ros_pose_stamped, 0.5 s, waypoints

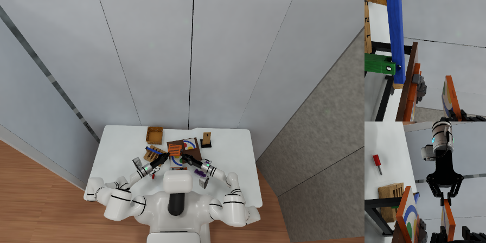R 352 -12 206, 47 87 -12, 14 6 99, 31. L 367 86 200, 66 -75 -5, 15 6 99, 11. Camera -158 -34 1384, 55 3 -83, 4 -100 -1
right_pose: {position: {x: 0.3518, y: -0.0122, z: 0.2063}, orientation: {x: 0.219, y: 0.717, z: 0.649, w: 0.131}}
right_gripper: {position: 0.0310}
left_pose: {position: {x: 0.3670, y: 0.0857, z: 0.2001}, orientation: {x: 0.657, y: 0.308, z: 0.196, w: 0.660}}
left_gripper: {position: 0.0109}

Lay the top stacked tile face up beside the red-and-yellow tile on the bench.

right_pose: {position: {x: 0.3649, y: 0.0140, z: 0.2035}, orientation: {x: 0.219, y: 0.716, z: 0.650, w: 0.129}}
right_gripper: {position: 0.0296}
left_pose: {position: {x: 0.3670, y: 0.0858, z: 0.2000}, orientation: {x: 0.657, y: 0.308, z: 0.196, w: 0.660}}
left_gripper: {position: 0.0000}
